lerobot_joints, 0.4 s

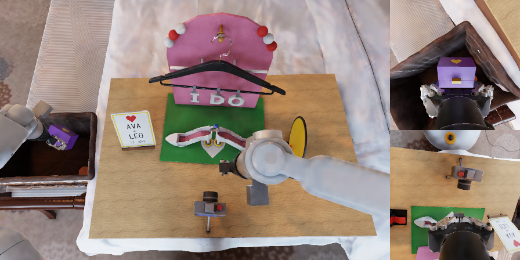R joints 44 51 -72 116 -9 22 -63, 405 -9 274, 18 26 -95, -21 95 22, 0. L joints 128 39 -34 -60 -95 24 28, 484 648 85, 15 13 -98, -35 -92 -18, 92. Camera 167 26 1077, 40 8 -91, 14 -99 -2
{"right_j1.pos": 44.1, "right_j2.pos": 51.2, "right_j3.pos": -72.2, "right_j4.pos": 116.2, "right_j5.pos": -9.2, "right_j6.pos": 21.5, "right_j7.pos": -62.9, "right_grip.pos": 0, "left_j1.pos": 128.3, "left_j2.pos": 39.0, "left_j3.pos": -33.7, "left_j4.pos": -59.5, "left_j5.pos": -95.1, "left_j6.pos": 24.0, "left_j7.pos": 27.7, "left_grip.pos": 91}

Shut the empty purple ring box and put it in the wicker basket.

{"right_j1.pos": 44.1, "right_j2.pos": 51.2, "right_j3.pos": -72.2, "right_j4.pos": 116.2, "right_j5.pos": -9.2, "right_j6.pos": 21.5, "right_j7.pos": -62.9, "right_grip.pos": 0, "left_j1.pos": 138.8, "left_j2.pos": 40.9, "left_j3.pos": -36.7, "left_j4.pos": -54.2, "left_j5.pos": -99.0, "left_j6.pos": 20.5, "left_j7.pos": 26.2, "left_grip.pos": 79}
